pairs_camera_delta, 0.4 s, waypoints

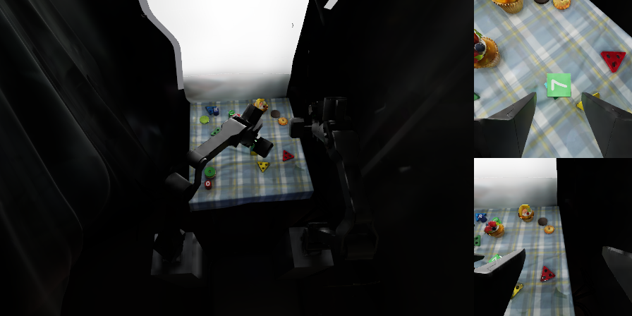R 257 -120 885, -3 -34 94, 100 -4 2, 86. L 62 -66 1036, 29 8 95, 81 52 -29, 50. Camera 979, 1 -49 -87

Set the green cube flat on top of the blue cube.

R: rotation rx=+0.0 ry=+0.1 rz=+0.0 | L: position x=-124 y=-48 z=-63 rotation rx=+6.2 ry=-4.3 rz=-13.7 grip=+1
